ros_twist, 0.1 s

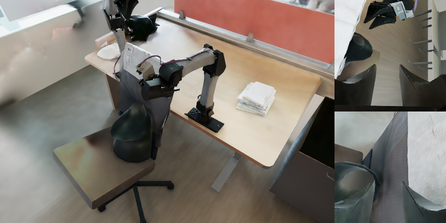R -228 -92 291, 15 93 -33, 97 -8 24, 39. L -92 134 521, -30 -90 -31, -58 -9 81, 35. Camera -783 -674 965, 53 44 -73, 63 -78 -1

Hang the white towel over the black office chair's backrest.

right_twist: {linear: {x: -0.069, y: 0.016, z: 0.205}, angular: {x: 0.12, y: 0.96, z: 0.00}}
right_gripper: {position: 0.040}
left_twist: {linear: {x: 0.000, y: 0.000, z: 0.000}, angular: {x: 0.00, y: 0.00, z: 0.00}}
left_gripper: {position: 0.035}
